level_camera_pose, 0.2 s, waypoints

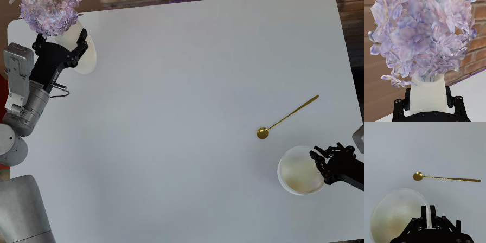R 282 934 167, -60 61 52, 71 11 70, 7. L -230 835 397, 35 10 93, 94 -1 -35, 58. Camera 1010, 0 97 25, 100 0 0
R571733292440561552571511570007 L443709349535510593594499465058

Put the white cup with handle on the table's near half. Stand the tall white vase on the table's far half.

R569729292440560552571510570000 L444705349535509593594500465039
